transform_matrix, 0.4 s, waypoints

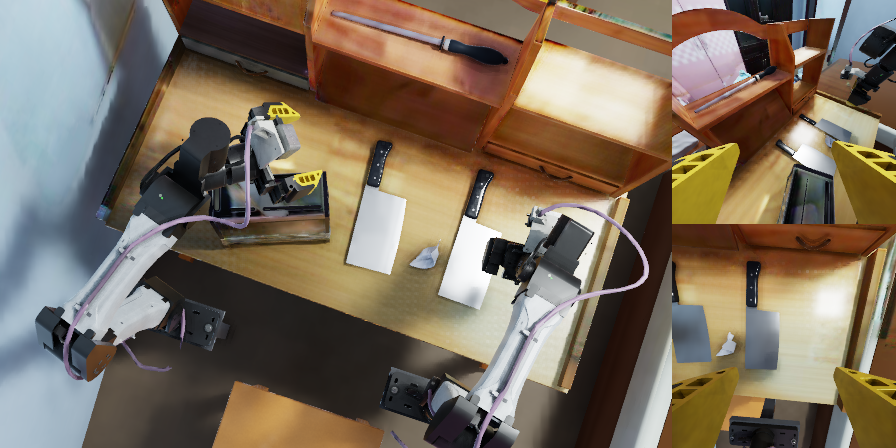R 284 -324 178, 30 3 -95, 7 -100 -1, 94. L 316 88 345, 60 -73 -34, -77 -64 0, 93. Camera 12 -63 1507, 17 5 -98, 31 -95 0
right matrix: 0.953 0.067 0.297 0.284 0.060 -0.998 0.032 -0.324 0.298 -0.013 -0.954 0.178; gripper: 0.094
left matrix: 0.217 -0.771 0.599 0.316 -0.260 -0.637 -0.726 0.088 0.941 0.002 -0.339 0.345; gripper: 0.093

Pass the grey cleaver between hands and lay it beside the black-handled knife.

right matrix: 0.924 0.078 0.374 0.300 0.073 -0.997 0.026 -0.326 0.375 0.003 -0.927 0.188
left matrix: 0.213 -0.768 0.603 0.316 -0.261 -0.640 -0.723 0.088 0.942 -0.003 -0.337 0.345; gripper: 0.094
